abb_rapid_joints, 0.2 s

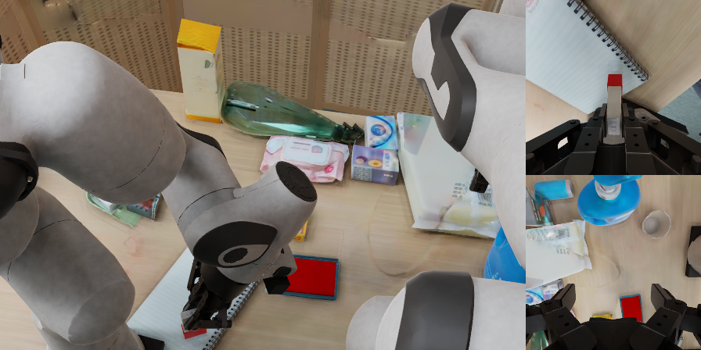R joints -1 -39 0 -154 0 113 44, 327 -254 309, -3 0 -100, -100 0 3, 85. L joints -29 -19 -33 -175 -14 127 -35, 87 118 88, -28 41 -87, -83 -56 0, 14. Camera -328 -112 1041, 59 16 -79, 27 -96 0
T_ROB_R: MoveAbsJ [-1.0,-39.4,-0.2,-153.7,0.2,112.5,44.0], vmax, fine, tool0;
T_ROB_R: g_MoveTo 84.9;
T_ROB_L: MoveAbsJ [-29.3,-19.1,-32.7,-174.5,-13.5,127.0,-35.3], vmax, fine, tool0;
T_ROB_L: g_MoveTo 14.3;

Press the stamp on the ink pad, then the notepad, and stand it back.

T_ROB_L: MoveAbsJ [-29.2,-17.2,-32.8,-175.1,-13.6,129.2,-36.3], vmax, fine, tool0;
T_ROB_L: g_MoveTo 0.0;
